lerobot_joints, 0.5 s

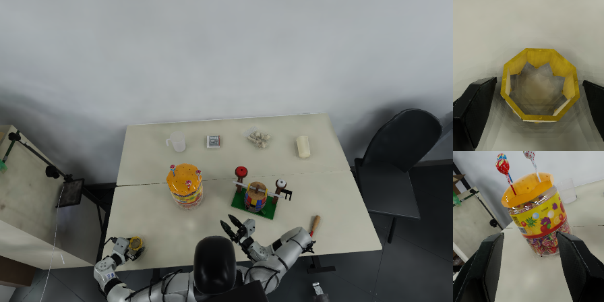R joints -81 -66 131 -44 42 -69 -57, 231 -32 194, 77 63 8, 59 -66 -46, 42. L joints 9 67 12 41 -44 -14 -69, 204 367 16, 68 -44 -58, -54 -84 1, 72. Camera -106 -13 1159, 57 -3 -82, -5 -100 0
{"right_j1.pos": -81.3, "right_j2.pos": -65.7, "right_j3.pos": 130.6, "right_j4.pos": -43.9, "right_j5.pos": 41.9, "right_j6.pos": -69.2, "right_j7.pos": -57.5, "right_grip.pos": 51, "left_j1.pos": 8.9, "left_j2.pos": 67.4, "left_j3.pos": 12.0, "left_j4.pos": 41.1, "left_j5.pos": -43.8, "left_j6.pos": -14.1, "left_j7.pos": -69.1, "left_grip.pos": 88}

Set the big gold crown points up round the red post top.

{"right_j1.pos": -73.5, "right_j2.pos": -56.3, "right_j3.pos": 138.9, "right_j4.pos": -34.6, "right_j5.pos": 61.8, "right_j6.pos": -92.0, "right_j7.pos": -15.6, "right_grip.pos": 67, "left_j1.pos": 8.9, "left_j2.pos": 67.4, "left_j3.pos": 12.0, "left_j4.pos": 41.1, "left_j5.pos": -43.8, "left_j6.pos": -14.1, "left_j7.pos": -69.1, "left_grip.pos": 89}
